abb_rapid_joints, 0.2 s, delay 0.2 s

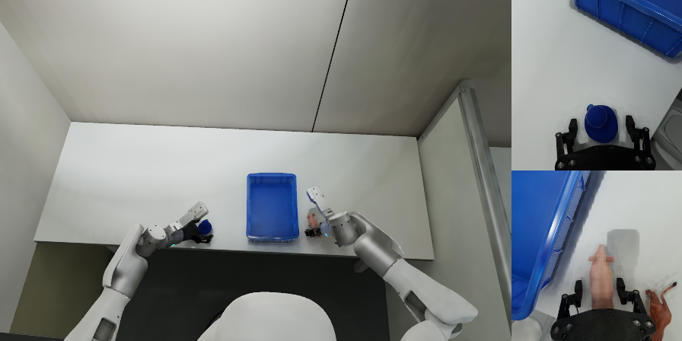R joints 64 39 -83 -83 95 53 -25, 501 -153 34, 30 17 -94, 50 -87 0, 49. L joints -17 48 29 -88 -22 35 -38, 469 245 20, 44 -47 -77, -73 -69 0, 71. Camera 77 38 1297, 45 3 -89, 8 -100 1
T_ROB_R: MoveAbsJ [64.2,39.3,-82.9,-83.0,95.0,53.1,-25.1], vmax, fine, tool0;
T_ROB_R: g_MoveTo 49.0;
T_ROB_L: MoveAbsJ [-17.4,48.4,28.9,-87.7,-21.9,35.1,-37.7], vmax, fine, tool0;
T_ROB_L: g_MoveTo 70.8;

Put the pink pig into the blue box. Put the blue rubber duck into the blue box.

T_ROB_R: MoveAbsJ [64.5,39.1,-83.6,-82.5,94.9,52.8,-24.8], vmax, fine, tool0;
T_ROB_R: g_MoveTo 48.4;
T_ROB_L: MoveAbsJ [-17.8,47.7,29.3,-86.8,-21.6,34.6,-37.5], vmax, fine, tool0;
